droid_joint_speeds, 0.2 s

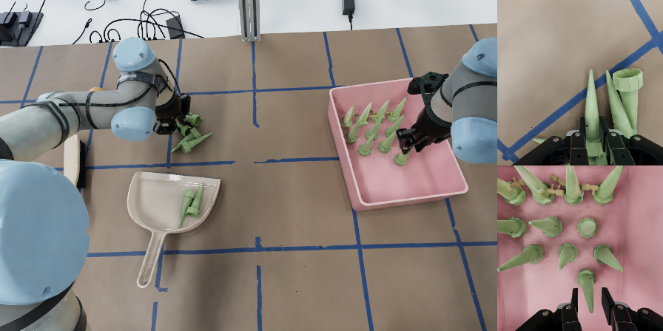R joints 74 -75 114 -130 -90 -23, 536 -391 80, 1 1 -100, 10 -99 0, 32. L joints -92 -125 -95 -46 86 -55, 662 207 20, 7 -6 -100, 79 -60 9, 19. Camera 177 -14 797, 42 3 -91, -2 -100 -5

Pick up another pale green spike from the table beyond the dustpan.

[0.00, -0.03, -0.03, 0.06, 0.00, 0.00, 0.64, -0.01, 0.03, 0.03, -0.08, 0.04, -0.02, 1.00]
